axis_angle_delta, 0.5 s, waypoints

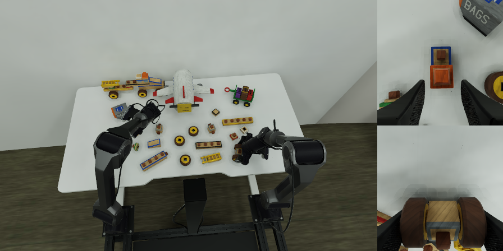R 248 -243 26, 12 32 -94, -94 35 0, 79. L 402 239 69, 20 46 -87, 92 -40 0, 43. Camera -145 19 1007, 50 -3 -87, -7 -100 -1

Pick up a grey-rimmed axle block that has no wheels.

right position: 0.1 0.0 0.3; gripper: 3.4
left rotation: 0.38 -0.51 0.77 0.1; gripper: 4.4
